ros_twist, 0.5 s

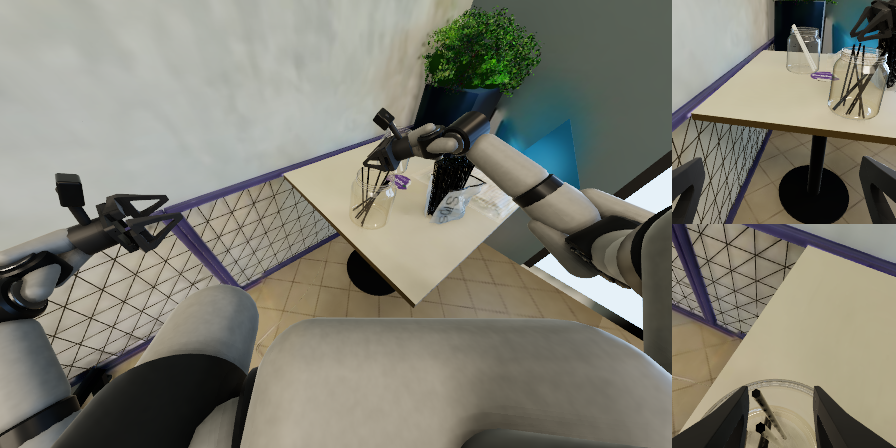R 602 -39 223, 45 71 -54, 88 -47 10, 35. L 372 425 231, 75 -66 -6, -66 -75 1, 89. Base. Camera 65 58 498, 70 1 -72, 1 -100 0

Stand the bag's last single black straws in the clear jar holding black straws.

right_twist: {linear: {x: -0.060, y: -0.101, z: 0.165}, angular: {x: 0.00, y: -0.06, z: 0.02}}
right_gripper: {position: 0.090}
left_twist: {linear: {x: 0.000, y: 0.000, z: 0.000}, angular: {x: 0.00, y: 0.00, z: 0.00}}
left_gripper: {position: 0.089}
cmd_vel: {linear: {x: 0.000, y: 0.000}, angular: {z: 0.000}}
